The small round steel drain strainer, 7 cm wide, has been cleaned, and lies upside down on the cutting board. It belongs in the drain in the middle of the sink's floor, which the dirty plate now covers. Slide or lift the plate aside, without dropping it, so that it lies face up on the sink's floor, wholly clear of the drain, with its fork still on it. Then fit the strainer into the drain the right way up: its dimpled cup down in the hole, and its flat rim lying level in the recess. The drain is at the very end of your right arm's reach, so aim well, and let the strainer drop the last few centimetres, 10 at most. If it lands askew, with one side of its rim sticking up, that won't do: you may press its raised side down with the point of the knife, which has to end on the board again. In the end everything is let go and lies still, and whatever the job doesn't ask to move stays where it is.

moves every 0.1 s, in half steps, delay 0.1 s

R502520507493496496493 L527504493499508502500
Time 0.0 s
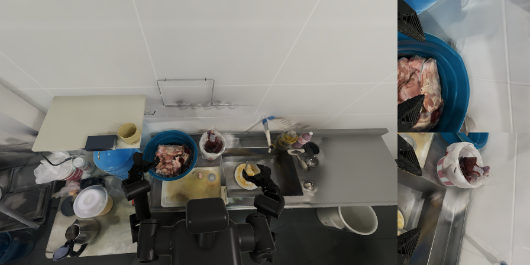C563 R584780333474558577595500532095e583769215 L421780353520557580597499477095e427772235

R502540515488490490493 L553510484497516503500
R505550520485486487481 L573514479496524505495
R504552522483486487484 L575514478496524505495
R506552523482488484488 L575514478496524505495
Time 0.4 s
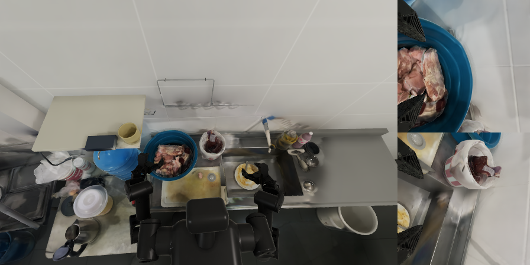C563 R585788335473566570592498538084e589768219 L431781351527559576594501466093e426772233

R502530515490492491495 L548510485497516503500
R504530516490492491487 L548510485497516503500
R504544516487488488487 L561512482499520504500
R507552521484486485489 L575514478497524503500
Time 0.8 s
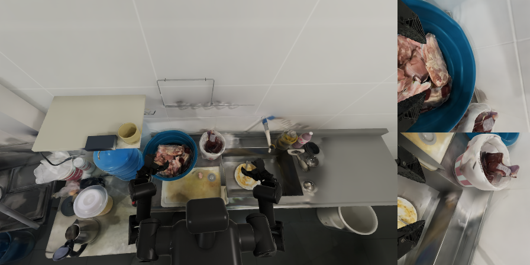C563 R585797338473576560589495546067e598766226 L444783347536561571588503453089e424771231

R504530514490492491495 L549510483497514503500
R504530516490492491486 L548508485499514504494
R505544518484490489487 L561510482499520504494
R506552523481486486490 L573514477496524505495
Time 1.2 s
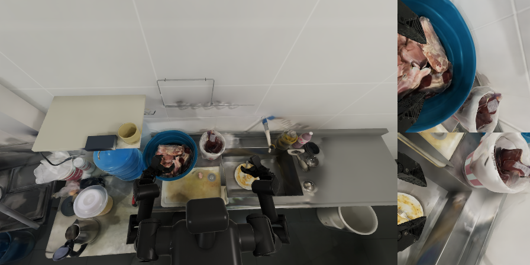C563 R586806341475583551585494552054e603763233 L455786344543563565582504442086e422770230

R506528516490492491500 L548508485497516503500
R504528516490492491486 L548506487499516504500
R503542518486488490487 L559510484499520504500
R506550523483486487490 L575512478496524505500
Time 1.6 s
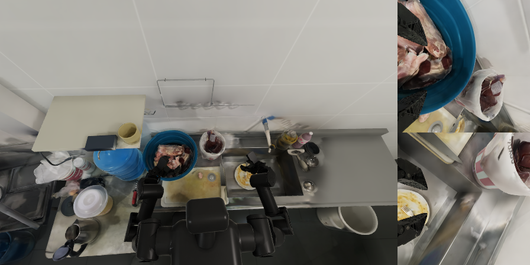C563 R586814344478589541580493559041e607760242 L466788340549565558574505433084e420769232

R506528516490492491500 L548506487497514503500
R503528518490492491486 L548506487499514504494
R505542518487488488487e493492546 L559510484499520504494
R507550519485486487489e490492555 L575512478496524505495
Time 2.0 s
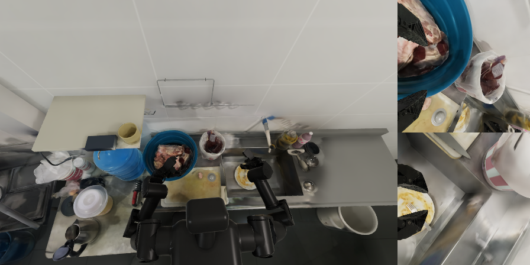C563 R588822347482594531575493565029e609757251 L477790337554568550565505424080e419769236

R500530515490492493500 L545506488499516504500
R503530511490492491486 L547506489499516504500
R507542510487490488487 L557512483497518503500
R507554510483488487490 L573512477496524505500
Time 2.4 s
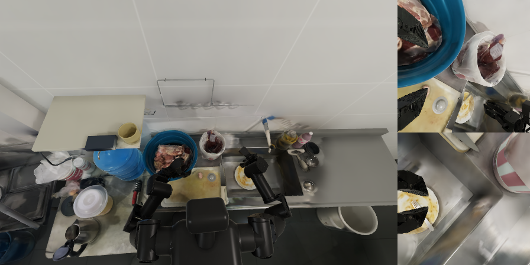C563 R588830348487597521570494571016e607756259 L488792334558570542555505417078e418768241

R503530511490492493500 L546508486499516504500
R502532507492492493487 L545510488499516504494e513502520
R507546504488490490488 L557518483499520504494e518502526
R506560500485490487493 L573520477497524503494
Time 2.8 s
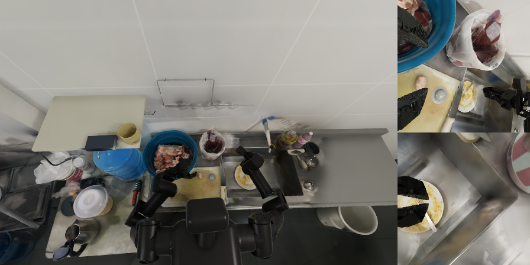C563 R590839349492599512565496576000e604755266 L499794331561572534543506410074e420768246

R506558500495498494500 L566526480496520505494
R506560495506506500500 L566532481497516503500
R508562486510510503500 L561532482497514503500
R505568474507510504500 L553542482495506503494
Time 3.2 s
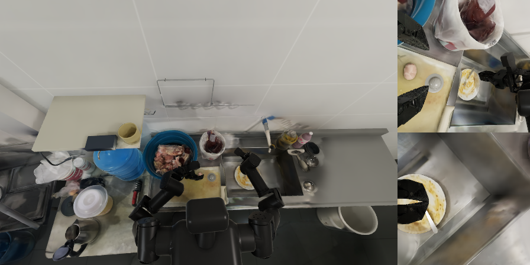C563 R592850350495599514566492575000e600758266 L511800327562574524532504405069e425768250

R509570469507510504500 L550548485498500501495
R509570467507510504500 L550554479496498501500
R511570463507510504500 L546560476494496500494
R511570462507510504500 L543562479494496498495
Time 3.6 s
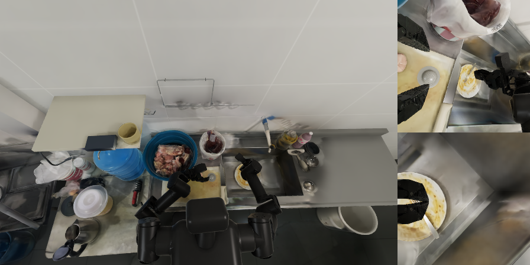C563 R594861346494598521570489570000e597762260 L519809325561575524534503406064e431770250

R512572458508510502500 L540566478494496500500
R507548469504506501500 L523544484
R505546468503506503500 L518528487
R508546479508506502500 L514522494500498500500
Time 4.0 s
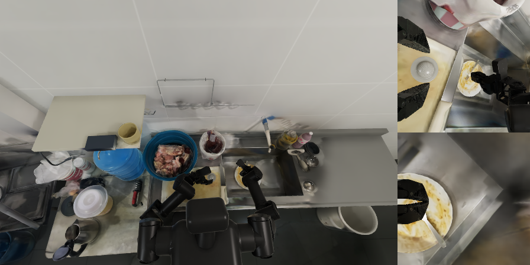C563 R596873341494596527574486566000e595765253 L525819322560576524536501407060e437773246

R509552467505508504500 L515524490
R506542473503506503500 L515520492
R506532479504506501500 L512516495498500499500
R504526485 L507510496e495498509
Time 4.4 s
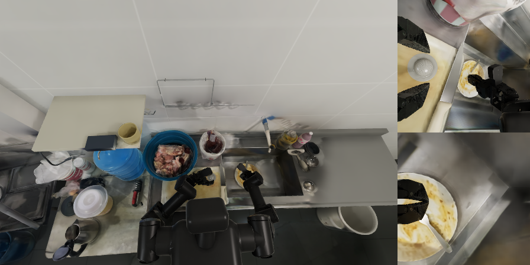C563 R598881337495595531577484562000e593767251 L527823321560576524537500407060e438773245

R502522486501504502500 L504504495e491496510
R503518490
R502514494502502501500
R500512494
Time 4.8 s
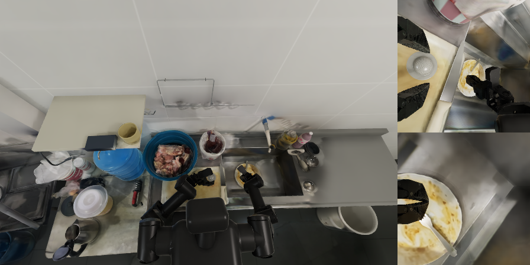C563 R599885335494595532578484561000e592767250 L528823321560576524537499407060e438773245

R499510496502502501500
R500512492
R500512492502502501500 Le490496512
R499508496 Le490496512
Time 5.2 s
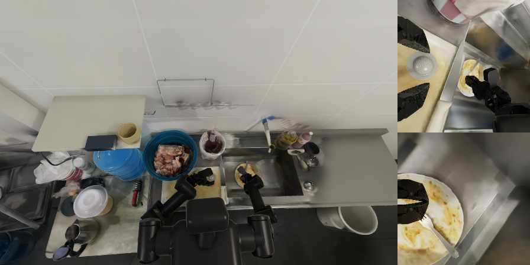C563 R599886334495594534578483560000e592767250 L528823320561576523537499407060e437773246

R499504496 L497498503
hold
hold
hold
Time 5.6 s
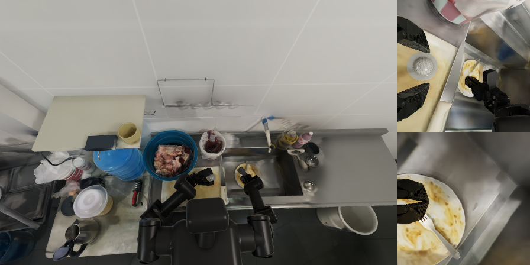C563 R599887333495594533578483560000e591767250 L528823321560576524537500407060e436773247

hold
hold
hold
hold
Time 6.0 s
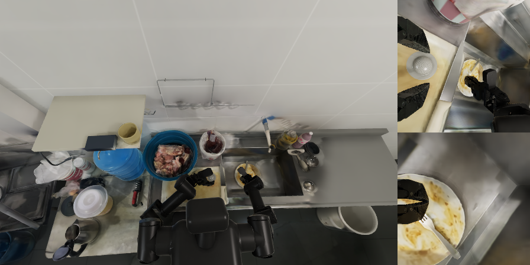C563 R599887333495594534579483560000e591768250 L528823321560576524537500407060e436773247

R498510501502500501500 L501516504
R497520503504500501500 L502532509
R496534499504502501500 L500540508498498499495
R496540501506500500500 L501538504498498499495
R494534500506500500500 L499528502
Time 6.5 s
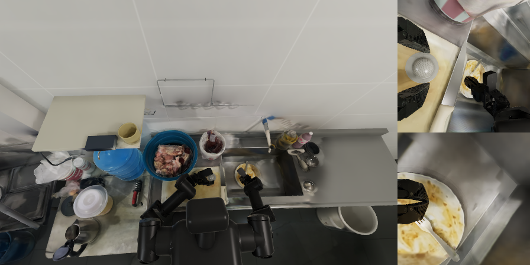C563 R599891334494593537579481559000e589768253 L528829322560576524537500407058e437773246

R496526501 L500520500
R493512496 L502508501500500500489e493496508
R488504492 L502504501500500500489e490496512
R485500487498500501500 L498500501500500500480
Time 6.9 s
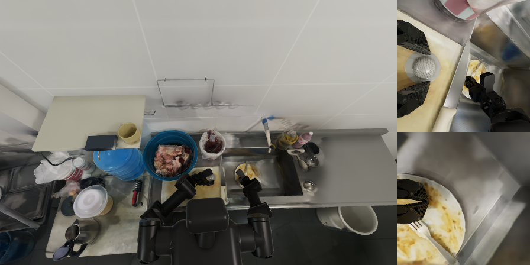C563 R597895334494592539579480558000e586768257 L528832322560576524537499407051e437773246

R485502481494500505500 L499498502500500500485
R481500480493500508500 L498500499500500500490
R479502473491500508500 L498500499500500500490
R471502464487500509500 L502486499500500500490
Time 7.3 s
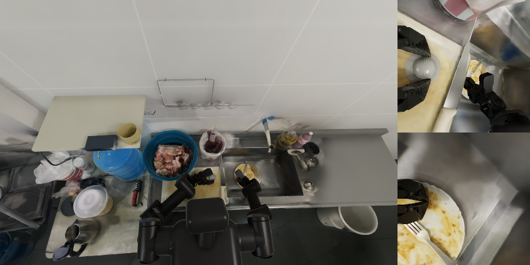C563 R594895332491592537580484559000e587768254 L528832322560576524537500407044e436772247

R462502458484500512500 L506470495
R459502455482500513500 L510450495e495494517
R459502453482500513500 L515440492e496494522
R458502452482500513500 L509448496
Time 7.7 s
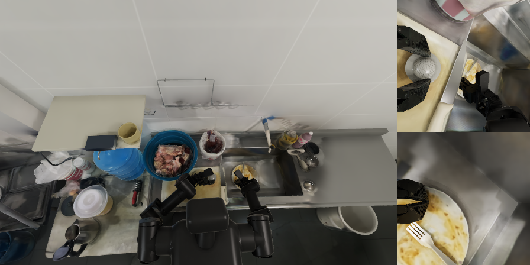C563 R586894325483595527581498559000e587769251 L529824321560577523538499407044e435772249

R456504450483500514500 L509460496
R456504452483500514500e507498496 L507480498
R456504450482500513500e506498500 L506490500
R461504449480498513500 L502496499
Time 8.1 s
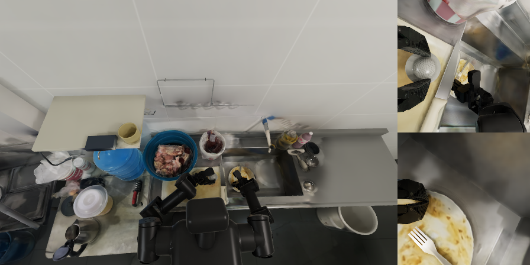C563 R577893318474595518581511558000e588769249 L530820320560576524537500407044e435771251

R500500500500500500500 L500500500
R500500500500500500500
R501498496
R500500492
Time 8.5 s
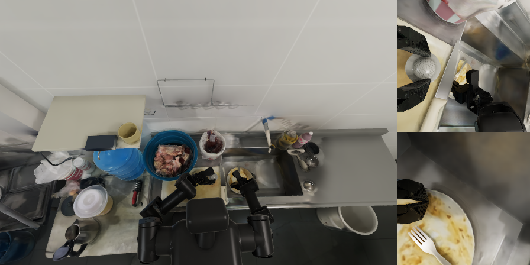C563 R576893317471595516580515558000e588769250 L530820320560576524537500407044e435771251

hold
hold
R512504503
R518508509
R523508515
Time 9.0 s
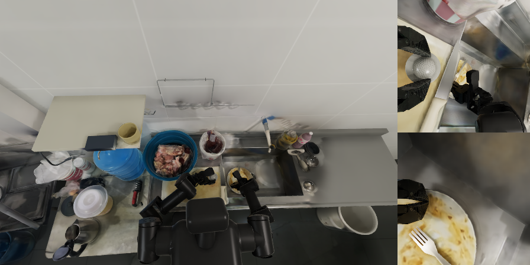C563 R577894317471595515580515558000e588769251 L530820320560576524537500407044e435771251

R520508516
R505504504
R490502493
R484500485498500501500
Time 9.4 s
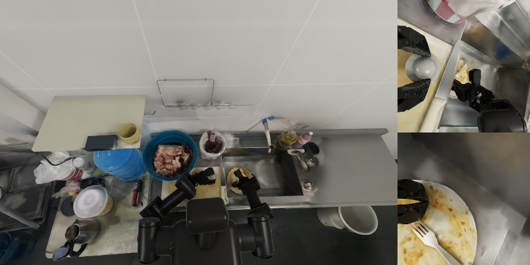C563 R579895319472595516580515558000e587768255 L530820320560576524537500407044e435771251

R484502483495500503500
R480498482494500507500
R475498478491500508500
R470498468490500507500
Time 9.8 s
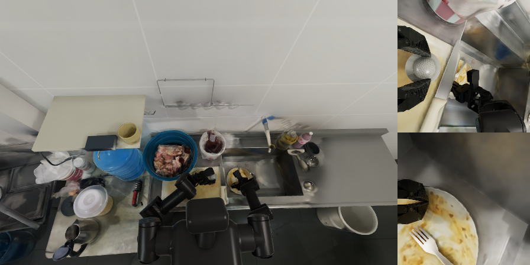C563 R576894316469594513580518557000e587768253 L530820320560576524537500407044e435771251

R463498462487500509500
R458500459487498511500
R460500459487498511500
R460500459485500510500
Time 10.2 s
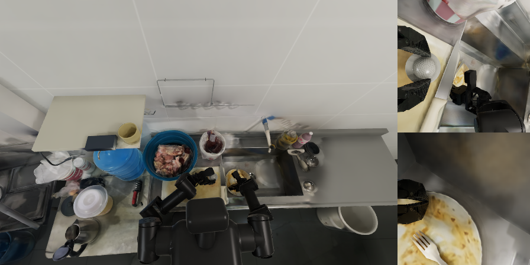C563 R569893310463593505578529556000e587769252 L530820320560576524537500407044e435771251

R458500459485500510500
R462498464487500509500
R468498466490500507500e504498501
R478500477492500506500e505498504
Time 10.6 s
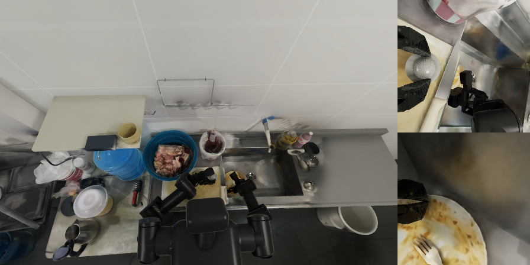C563 R561893303456590497576539552000e586769252 L530820320560576524537500407044e435771251

R493504481495498503500
R505492491
R509480492
R525454501
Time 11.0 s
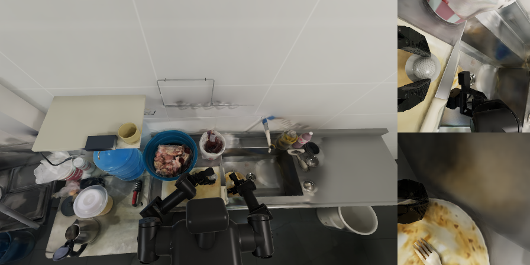C563 R560891301455589495575541552000e588768251 L530820320560576524537500407044e435771251

R537438509
R531460507
R515488500
R502500494
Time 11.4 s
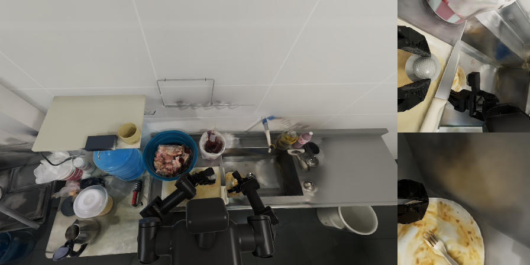C563 R565883303455589495575541552000e594767247 L530820320560576524537500407044e435771251

hold
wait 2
R516478503 L498488491504502493490
R529456506 L498478485509504484490
R535438508499502510514 L495474476510506478490
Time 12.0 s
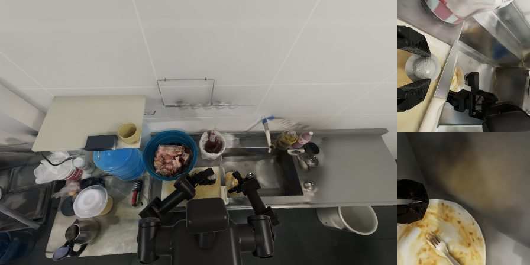C563 R566880302455589495575541551000e595766246 L530818320564573525536500407044e433771248

R529432502496504520512 L492472471511506476490
R527448500497504516511 L492478477509504482490
R523446500498506520517 L492478477510504480490
R516436496496508528514 L495468474512506474490
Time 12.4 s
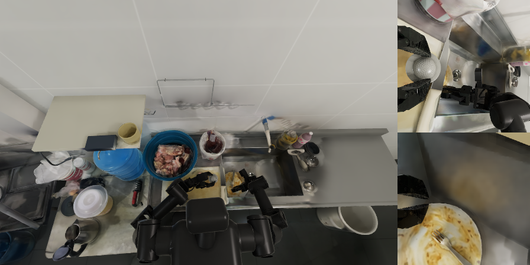C563 R570866303441581494569554548015e604762243 L530811315577558527531503405044e424771236

R523450500497506518510 L490482476507504481490
R517450499499506518517 L492480477507504481490
R506434495496506528514 L495470476511506476490
R512450495496506520511 L490482478509506482490
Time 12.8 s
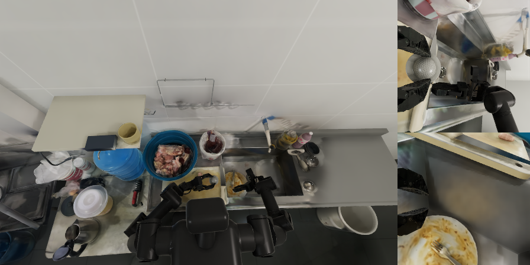C563 R572853302427568495560567543034e609759241 L529804310587542527527506404044e418768228

R507452496499506518517 L490486478509506484490
R493436488497506526514 L495474476510506478490
R498446491496506520511 L494482477507504481490
R493450490496506520510 L494484477507504481490
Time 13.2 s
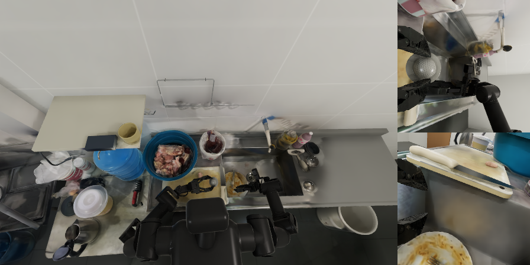C563 R572842301418557497551576539050e612757239 L528799306592528526525509404044e415766222

R481440486497506526507 L494474477510506478490
R483446487496504522505 L493480479509506482490
R479446486496504520508 L493482479509506482490
R471440485498506522506e496504470 L494476477510506478490
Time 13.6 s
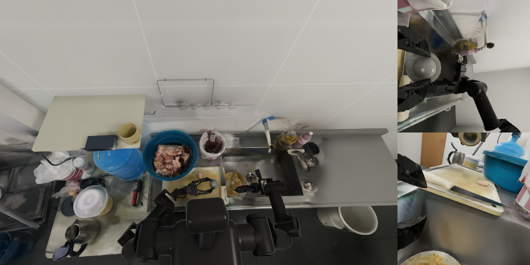C563 R567830299409542499539585536057e613756235 L527793302597512523522514403044e414766220

R470442483498506522505e493504467 L495478480508504479490
R464444481497506524508 L497478480508504479490
R462442481495506524506 L498476479510506480490
R460442480495506524505 L498478479510506480490
